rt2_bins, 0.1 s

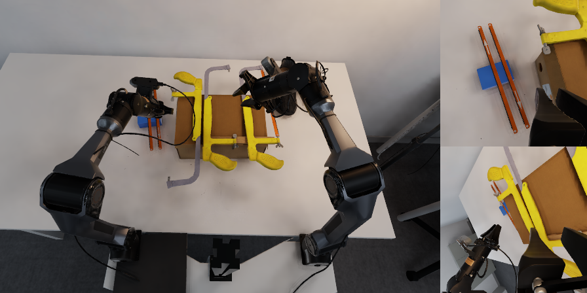R 387 -51 269, 29 60 -74, -38 -64 -67, 35. L 400 218 177, 52 -14 -84, -16 -98 6, 19. Camera -105 16 886, 46 -1 -89, 2 -100 2

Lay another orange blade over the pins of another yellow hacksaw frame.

0 132 133 130 134 131 125 167 128 136 127 130 130 135 204
